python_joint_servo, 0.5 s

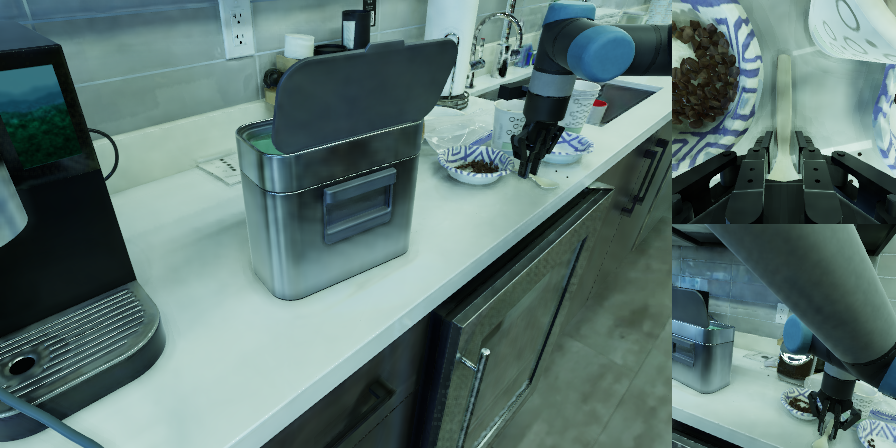R joints -208 -58 91 -123 -90 -31, 642 -189 22, 0 0 -100, 6 -100 0, 20. Camera 98 535 405, 75 -38 -54, -46 -89 0
arm.servo_j([-3.631, -1.014, 1.587, -2.146, -1.572, -0.546])
arm.gripper.move(0.020)

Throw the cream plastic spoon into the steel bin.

arm.servo_j([-3.633, -1.010, 1.580, -2.136, -1.568, -0.540])
arm.gripper.move(0.000)
